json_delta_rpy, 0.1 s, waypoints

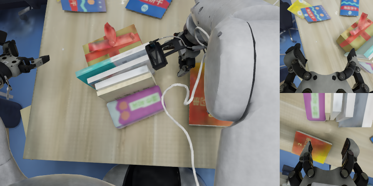R 453 -113 166, -19 43 -88, 91 41 0, 89. L 459 338 236, 78 -24 -58, -28 -96 2, 121. Camera 191 -176 842, 22 23 -95, 9 -97 -21

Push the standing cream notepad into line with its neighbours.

{"done": true}
